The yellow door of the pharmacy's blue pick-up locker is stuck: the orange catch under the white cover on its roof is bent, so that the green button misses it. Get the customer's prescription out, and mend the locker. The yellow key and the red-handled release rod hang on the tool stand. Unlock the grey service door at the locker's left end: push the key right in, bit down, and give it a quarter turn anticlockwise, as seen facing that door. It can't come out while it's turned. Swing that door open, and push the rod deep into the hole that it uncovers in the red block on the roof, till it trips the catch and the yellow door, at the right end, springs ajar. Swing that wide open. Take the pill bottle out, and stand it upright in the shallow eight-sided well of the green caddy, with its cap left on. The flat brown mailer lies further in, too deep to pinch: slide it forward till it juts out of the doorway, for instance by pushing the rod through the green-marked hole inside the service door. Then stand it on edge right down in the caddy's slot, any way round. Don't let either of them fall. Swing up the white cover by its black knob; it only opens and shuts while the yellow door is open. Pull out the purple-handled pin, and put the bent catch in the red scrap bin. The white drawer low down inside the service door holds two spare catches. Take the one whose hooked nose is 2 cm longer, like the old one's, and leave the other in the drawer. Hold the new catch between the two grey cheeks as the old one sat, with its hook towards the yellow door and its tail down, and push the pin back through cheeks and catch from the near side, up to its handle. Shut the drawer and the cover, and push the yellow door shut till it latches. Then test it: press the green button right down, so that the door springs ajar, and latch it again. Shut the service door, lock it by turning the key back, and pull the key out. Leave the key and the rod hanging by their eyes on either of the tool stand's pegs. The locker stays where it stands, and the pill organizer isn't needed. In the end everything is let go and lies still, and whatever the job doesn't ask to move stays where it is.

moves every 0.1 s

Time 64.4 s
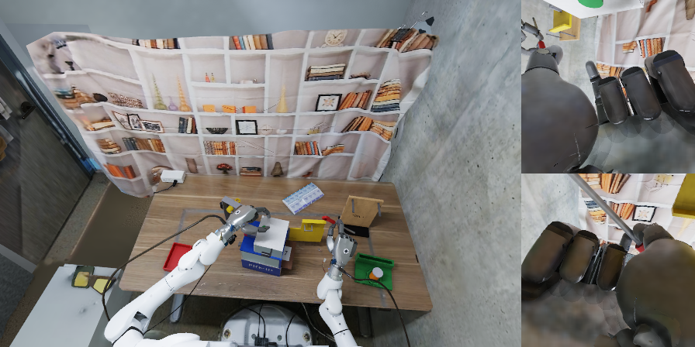C550 R580758396505510599433574496005e582779254 L502747390575566509508478597033e388745292

R554528512498498523498e487504501 L446540496492502504500
R556529512498499523498 L449540497493503505500
R557529513499499522498 L457537497494503506500
R554527514500499522498 L464532498495502506500
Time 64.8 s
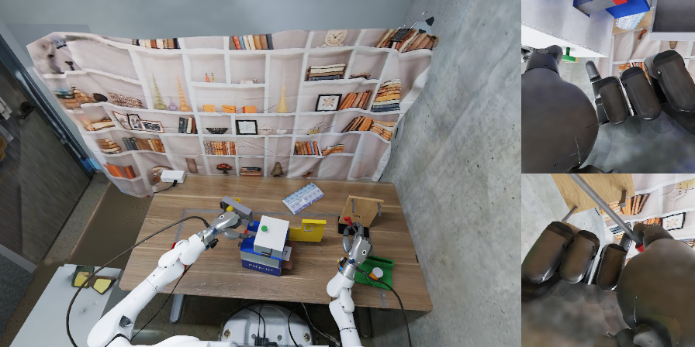C550 R602770401498511599412547493005e579780257 L484761389570571499515486598033e383738286

R554527515499499522498e494502517 L480519498497501503500e501505492
R553527515499498521498e495502518 L492508500e504512494
R555526513499499521498
R554526513499500520498
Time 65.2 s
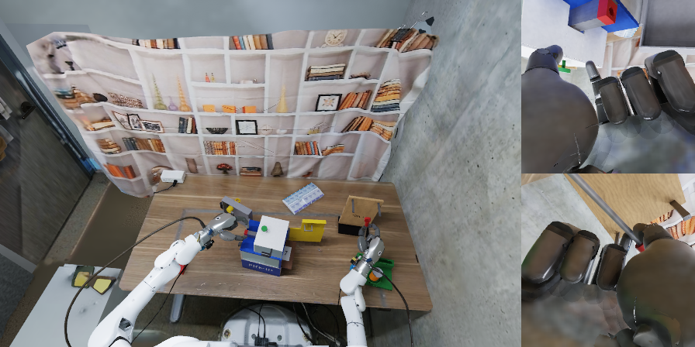C550 R622782405491510599402516490005e579780263 L481763389569572498515488598033e383740284

R545521512499500516498
R539517511499500514498 L499502499
R523508507499500507498 Le503507497
R508501503 Le503507497
